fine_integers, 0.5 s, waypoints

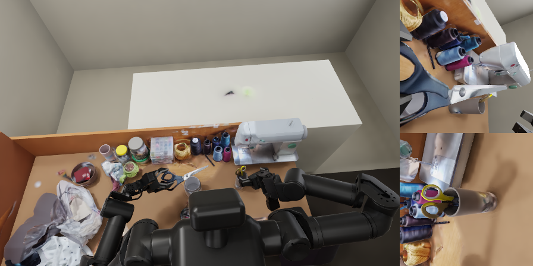R 315 -207 250, 57 20 -80, -36 93 -2, 106. L 346 181 227, 41 -80 -43, -91 -35 -22, 62. Camera -94 38 1325, 53 -2 -85, -8 -100 -2
31501,-20748,25035,-4631,24514,1277,10619,34593,18091,22728,18336,-14527,13391,6200

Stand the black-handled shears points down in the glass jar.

31515,-20759,25053,-4628,24506,1283,10658,34592,3933,31669,10900,-19729,14925,2524
